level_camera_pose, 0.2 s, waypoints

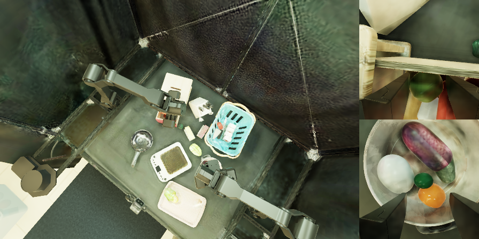R 165 911 -38, 1 99 14, 98 -4 19, 40. L -15 898 292, 34 93 16, -18 23 -96, 33. Camera 971, 0 96 26, 100 0 0
R541728240501599514598496519040 L496725323534593516482523404033

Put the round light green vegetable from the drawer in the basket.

R541718240497599515599500516042 L496725323533593517482524405023
